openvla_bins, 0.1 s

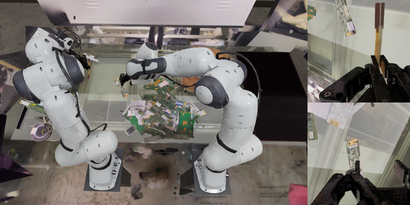R -172 -117 1160, -48 48 74, -80 10 -59, 61. L -430 -227 1195, 50 36 79, -85 37 37, 11. Camera 1129, 0 -46 -89

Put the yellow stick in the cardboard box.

134 125 116 124 116 139 170 145 129 115 130 143 123 0
